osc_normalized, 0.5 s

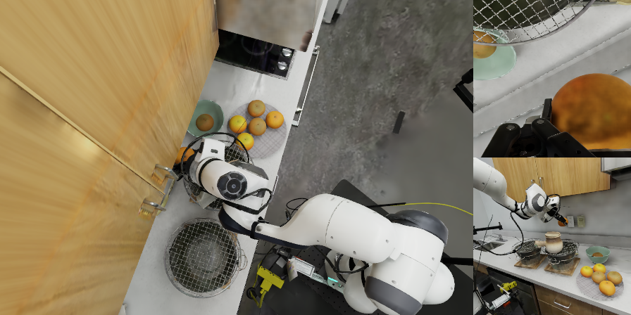R 663 118 497, 62 0 -79, 19 97 15, 73. Camera 353 220 1510, 18 -20 -96, -76 -65 0

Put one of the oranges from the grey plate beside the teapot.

[-0.086, 0.058, -0.328, -0.023, 0.199, -0.188, 0.26]
